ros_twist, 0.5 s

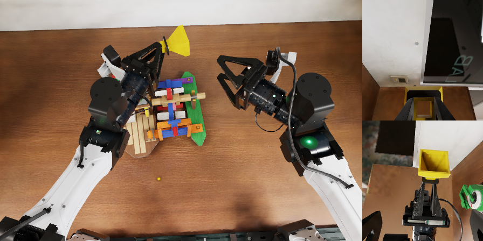R 351 -71 366, 64 76 -7, 6 -14 -99, 76. L 424 66 343, 86 -50 3, 0 5 100, 18. Camera 19 32 914, 37 -2 -93, -4 -100 0

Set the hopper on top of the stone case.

right_twist: {linear: {x: -0.001, y: 0.000, z: 0.000}, angular: {x: 0.00, y: 0.00, z: 0.00}}
right_gripper: {position: 0.076}
left_twist: {linear: {x: -0.032, y: -0.029, z: -0.008}, angular: {x: -0.08, y: -0.03, z: -0.13}}
left_gripper: {position: 0.000}
